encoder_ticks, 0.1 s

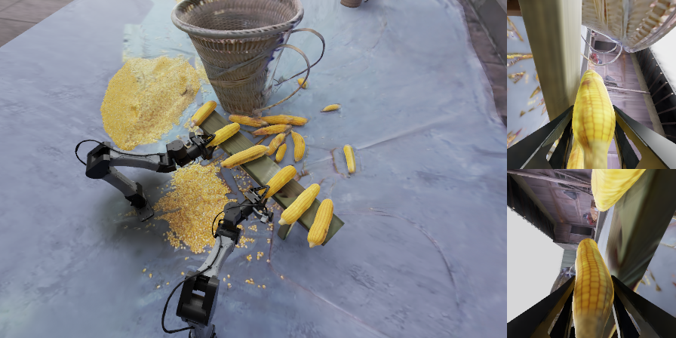R joints 39 107 70 40 34 81, 481 -84 283, 99 9 5, 6 -12 -99, 46. L joints -18 82 46 36 -22 -96, 445 275 281, 100 8 0, -1 11 99, 51. Camera 189 -399 1102, 32 44 -84, 81 -58 0
2491,3264,2846,2503,2429,2970,46,1847,2980,2572,2459,1794,950,51

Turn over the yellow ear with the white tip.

2490,3264,2844,2503,2427,2973,1,1847,2980,2572,2459,1794,950,10
